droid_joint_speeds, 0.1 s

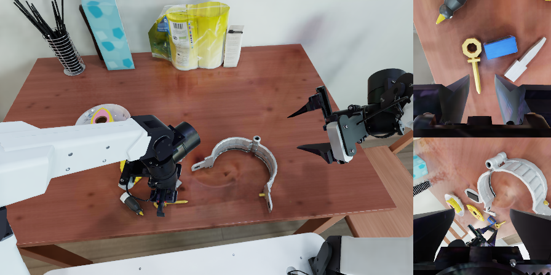R joints -24 76 60 -62 -45 -138, 278 -283 192, 41 62 -67, -70 -27 -67, 74. L joints -53 111 78 -57 -1 -131, 222 30 47, 0 1 -100, 99 -17 0, 31. Camera -35 -37 623, 59 -6 -80, -11 -99 0

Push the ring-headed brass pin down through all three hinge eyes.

[0.00, 0.00, 0.00, 0.00, 0.00, 0.00, 0.16, -0.05, -0.08, -0.12, 0.05, 0.00, -0.37, 0.66]
